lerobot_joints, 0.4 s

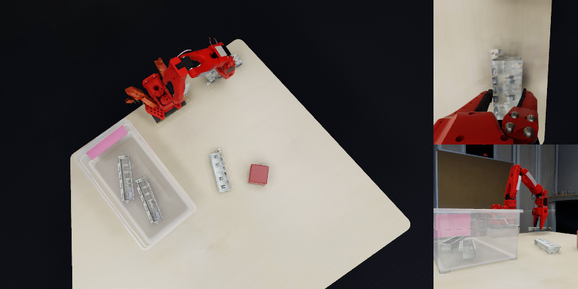R joints -90 13 27 51 93, -10 187 35, 0 -2 -100, -100 0 0, 34. Camera 378 -87 1436, -15 10 -98, 56 83 0
{"j1.pos": -89.9, "j2.pos": 13.2, "j3.pos": 26.9, "j4.pos": 51.5, "j5.pos": 92.6, "grip.pos": 30}

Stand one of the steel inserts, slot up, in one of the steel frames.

{"j1.pos": -90.0, "j2.pos": 9.9, "j3.pos": 26.6, "j4.pos": 52.8, "j5.pos": 92.6, "grip.pos": 11}
